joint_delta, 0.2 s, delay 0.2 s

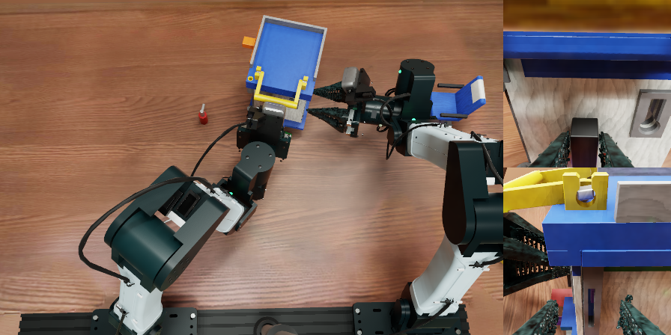R joints 0 112 56 24 -72 -32, 412 -94 144, 27 95 -17, 96 -27 1, 35. L joints -40 115 40 65 -24 -4, 409 -7 123, 95 -27 -15, -28 -96 0, 16. Camera 18 46 899, 33 -1 -95, -3 -100 0

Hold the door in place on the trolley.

R508506503519506514501 L500500501499500500496
